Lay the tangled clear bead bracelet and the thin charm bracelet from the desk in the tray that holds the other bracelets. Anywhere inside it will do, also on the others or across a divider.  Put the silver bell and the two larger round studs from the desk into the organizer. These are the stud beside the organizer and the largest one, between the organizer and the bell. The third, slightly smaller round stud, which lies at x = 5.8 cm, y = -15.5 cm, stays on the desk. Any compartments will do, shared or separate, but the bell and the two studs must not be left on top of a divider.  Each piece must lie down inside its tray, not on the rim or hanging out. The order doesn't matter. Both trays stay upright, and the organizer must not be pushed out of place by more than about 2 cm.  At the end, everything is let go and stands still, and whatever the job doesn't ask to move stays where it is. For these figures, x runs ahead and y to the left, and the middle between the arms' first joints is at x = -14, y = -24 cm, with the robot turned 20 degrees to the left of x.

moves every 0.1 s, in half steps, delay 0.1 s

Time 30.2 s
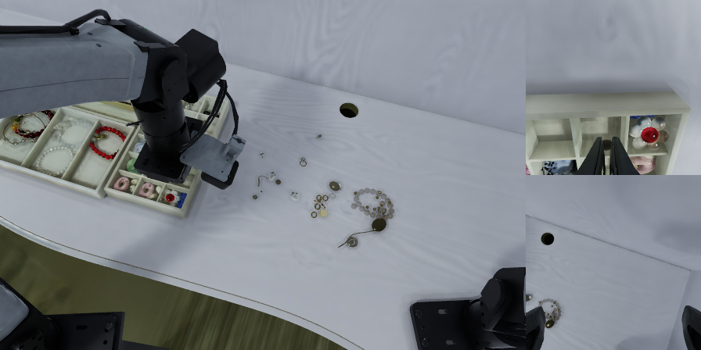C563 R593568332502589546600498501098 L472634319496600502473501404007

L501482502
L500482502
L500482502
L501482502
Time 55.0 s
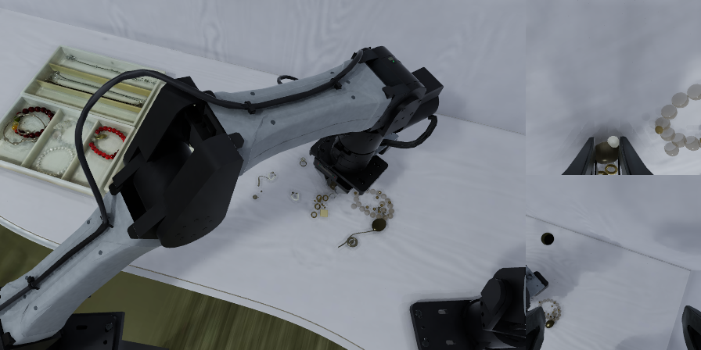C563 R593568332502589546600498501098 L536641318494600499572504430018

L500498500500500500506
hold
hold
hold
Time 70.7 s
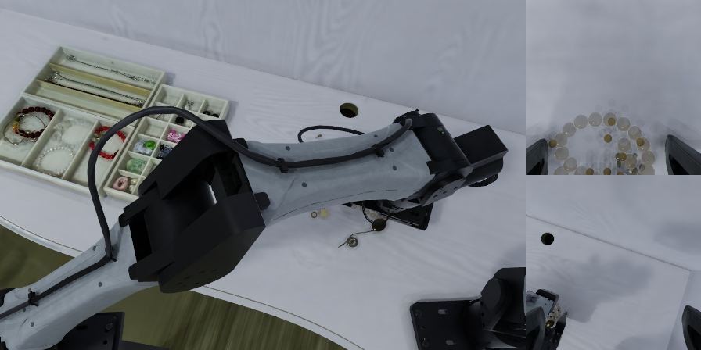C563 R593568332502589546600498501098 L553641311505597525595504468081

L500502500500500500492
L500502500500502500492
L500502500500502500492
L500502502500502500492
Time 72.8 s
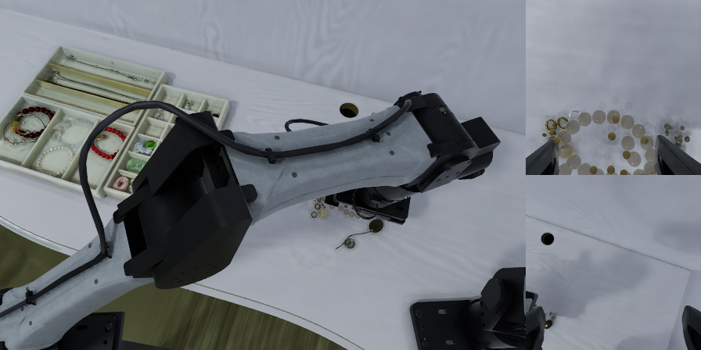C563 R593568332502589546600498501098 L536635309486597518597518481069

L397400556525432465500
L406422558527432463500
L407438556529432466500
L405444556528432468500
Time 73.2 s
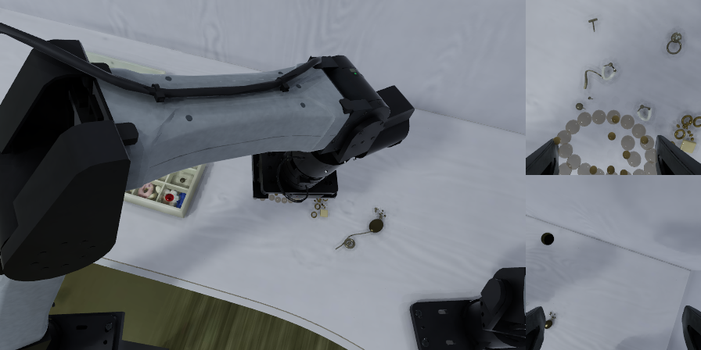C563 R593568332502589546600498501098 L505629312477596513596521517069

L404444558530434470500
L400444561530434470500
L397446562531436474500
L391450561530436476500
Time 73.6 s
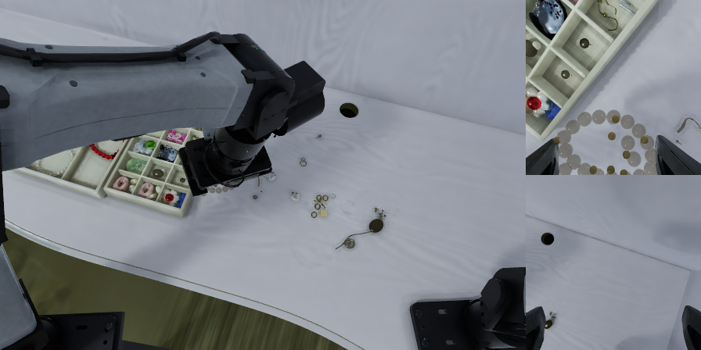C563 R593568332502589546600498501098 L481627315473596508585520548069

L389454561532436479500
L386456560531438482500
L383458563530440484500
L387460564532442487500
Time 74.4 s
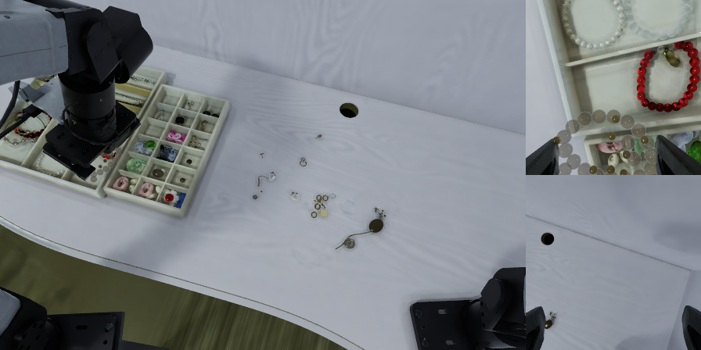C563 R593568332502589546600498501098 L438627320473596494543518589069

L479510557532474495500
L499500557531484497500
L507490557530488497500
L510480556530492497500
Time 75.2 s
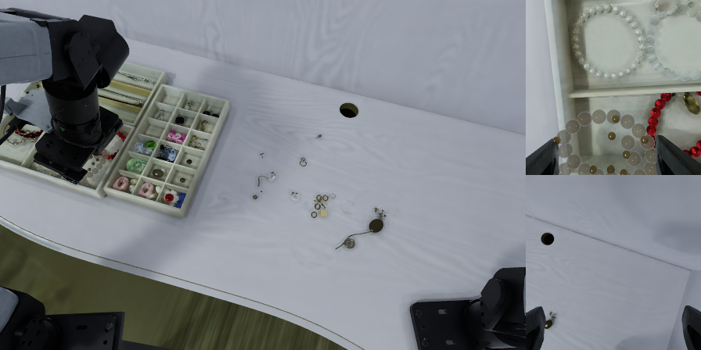C563 R593568332502589546600498501098 L433632323473596495531513594069

L507474539521498499500
L506478528515498497500
L504484517509500498500
L501494504
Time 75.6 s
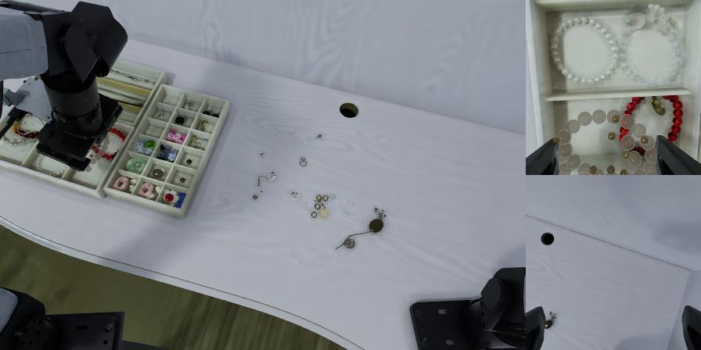C563 R593568332502589546600498501098 L434629327474597503530505595069

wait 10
L499514496
L499524498
L499532498
L499534498
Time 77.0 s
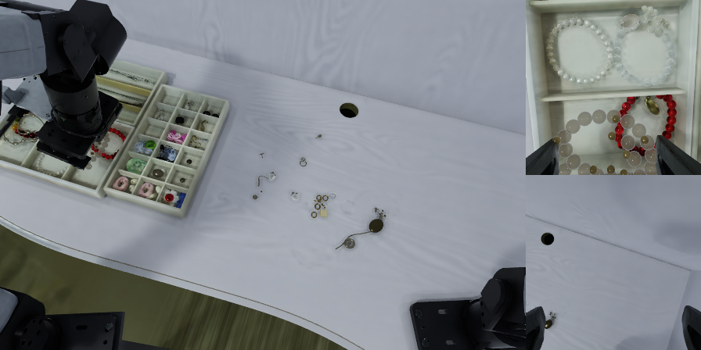C563 R593568332502589546600498501098 L434630328475597504531504595069

L498536500
L498536500
L498538500
L499540498
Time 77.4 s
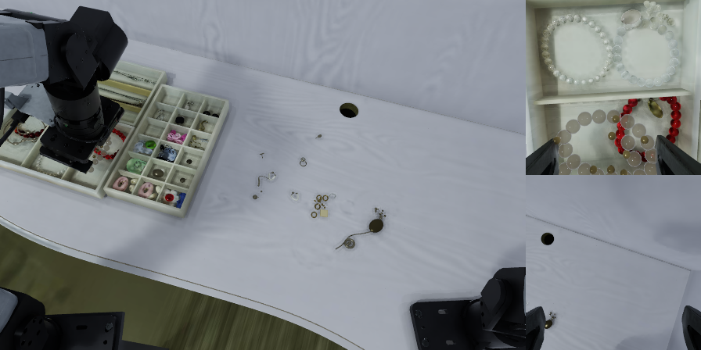C563 R593568332502589546600498501098 L434632328475597505531503595069

L499538498
L497532497
L499526498
L497524495
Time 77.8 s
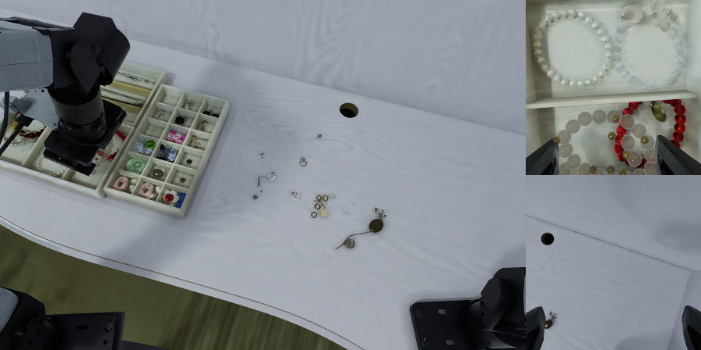C563 R593568332502589546600498501098 L434634328475597506531502595069

L497524495
L497524493
L497518495
L499510498
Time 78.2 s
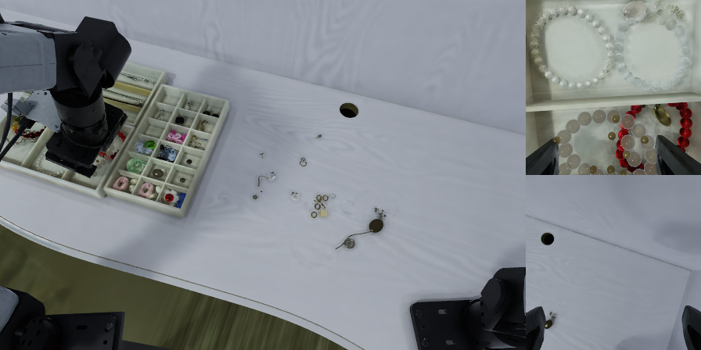C563 R593568332502589546600498501098 L434636328475597504531504595069

hold
hold
hold
hold
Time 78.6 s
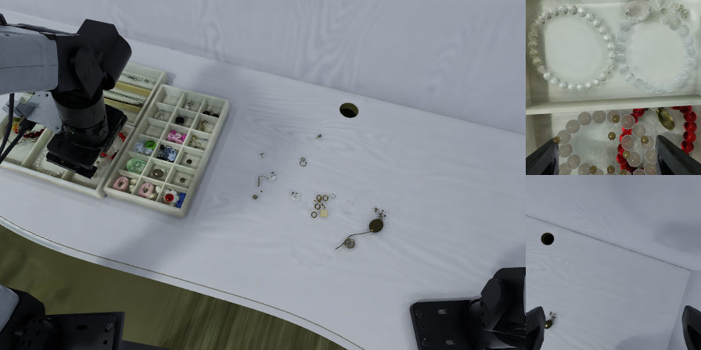C563 R593568332502589546600498501098 L434637328475597504530504595069

L500500498500500500514
L500500498500500500508
hold
hold
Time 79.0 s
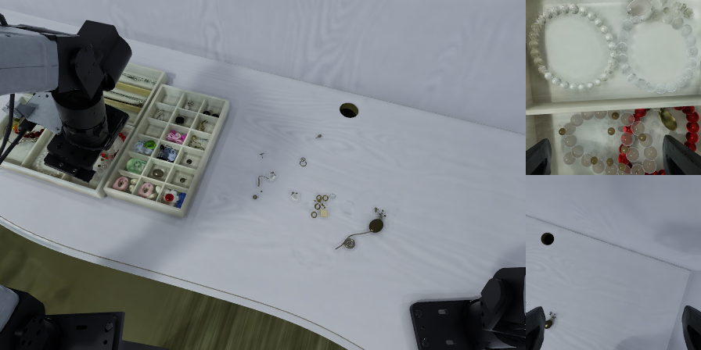C563 R593568332502589546600498501098 L434637327474597504530505595079

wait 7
L500482500
L500462500
L500438500502510500500
L499414504506518501500
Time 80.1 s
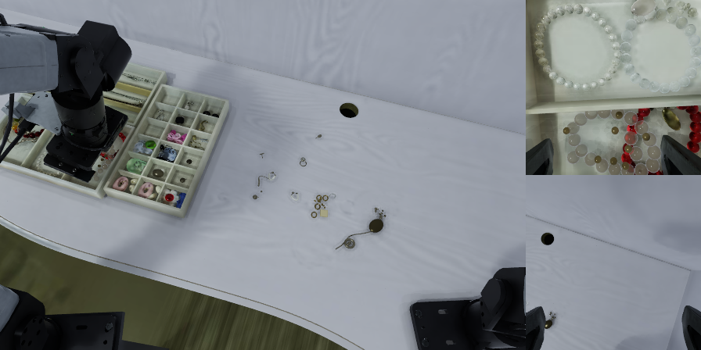C563 R593568332502589546600498501098 L433636327474597503531506595077

L491384504509542504500
L482364500510562509500
L466348496510578511500
L456340494509586514500
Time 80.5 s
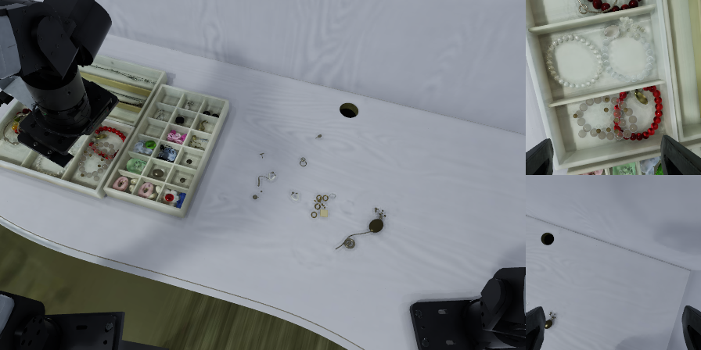C563 R593568332502589546600498501098 L432617328476596516552498585077

L450342493509594516500
L453348489507600516500
L458354488507602516500
L463356489507602516500
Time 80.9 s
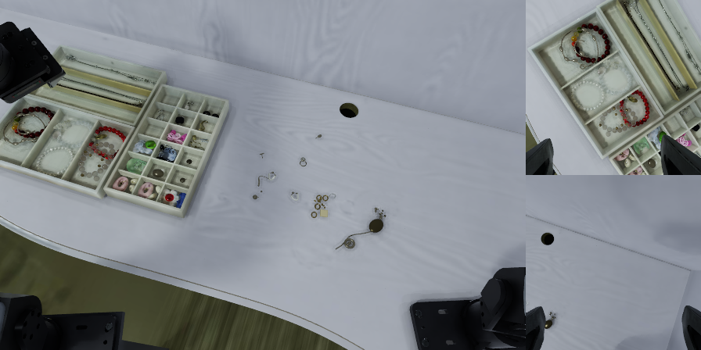C563 R593568332502589546600498501098 L423595328479593530578497562077

L474370490507596514500
L482384490507590512500
L494412490504576507500
L501434494503566505500
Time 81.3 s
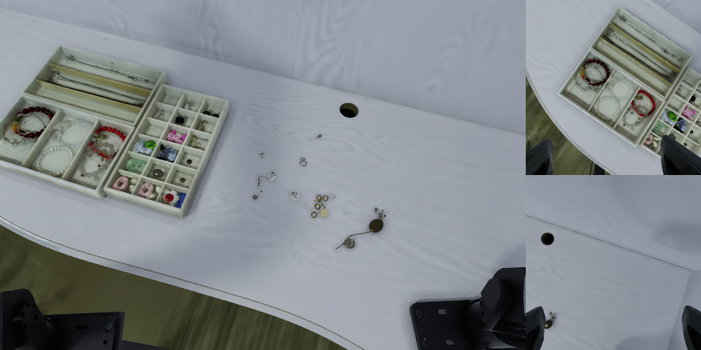C563 R593568332502589546600498501098 L414572327487590543597502525077

L511464498501548502500
L514480501502532500500
L516486504504520499500
L511484507506512499500
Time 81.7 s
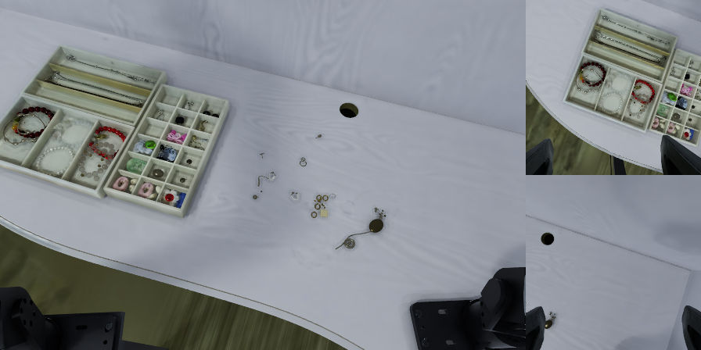C563 R593568332502589546600498501098 L414570326494591542600503507077

L508482510509508498500
L506482512509506498500
L504484511509504498500
L500490508
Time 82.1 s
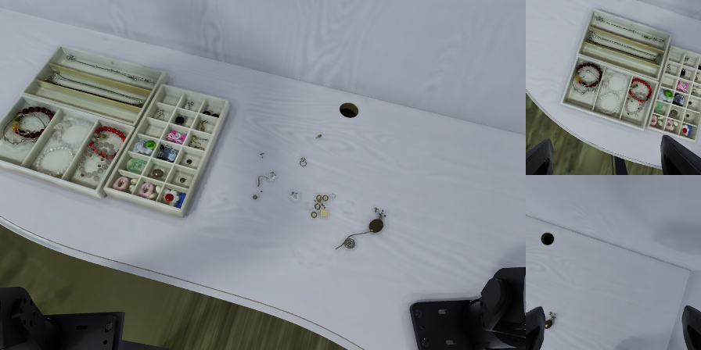C563 R593568332502589546600498501098 L415569326496590543600503504077

L498494508
L499496506
L499496506
L499498506
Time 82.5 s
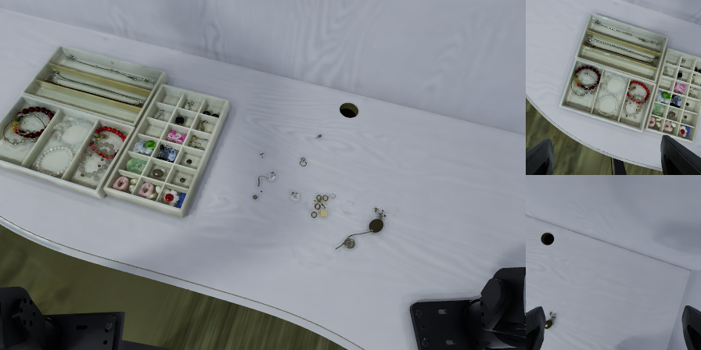C563 R593568332502589546600498501098 L415568327497589545600502503077

L499498504
hold
hold
hold
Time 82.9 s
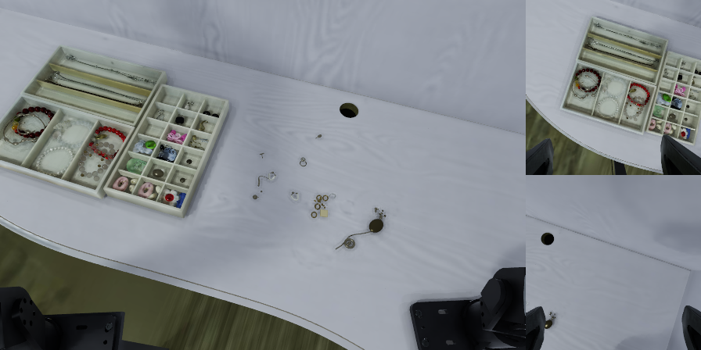C563 R593568332502589546600498501098 L415568327497589545600502503077

hold
hold
hold
hold
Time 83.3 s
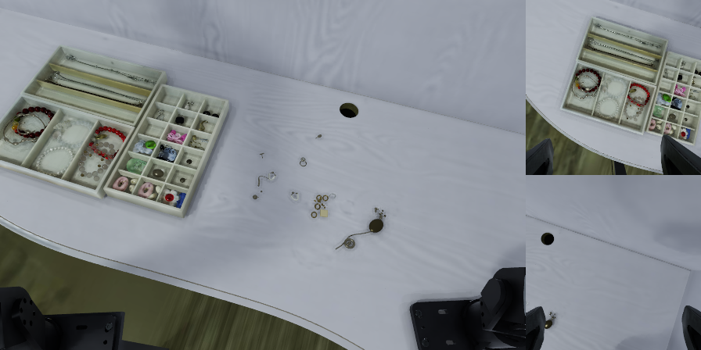C563 R593568332502589546600498501098 L415568327497589545600502503077

hold
hold
hold
hold
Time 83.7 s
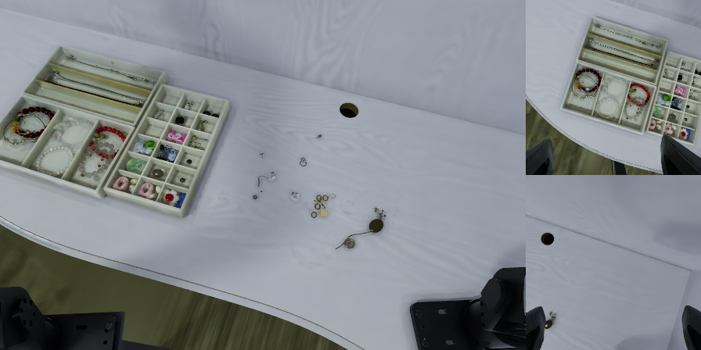C563 R593568332502589546600498501098 L415568327497589545600502503077

hold
hold
hold
hold
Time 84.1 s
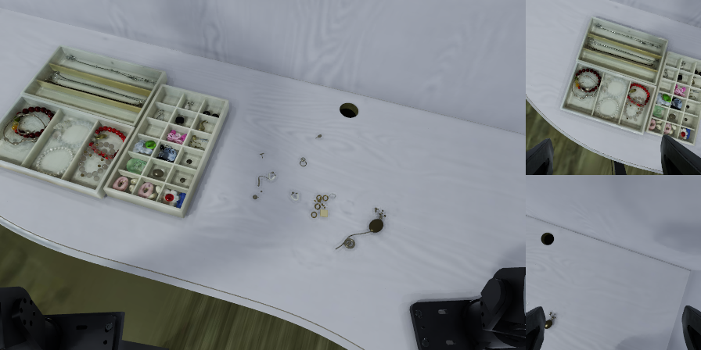C563 R593568332502589546600498501098 L415568327497589545600502504077

done
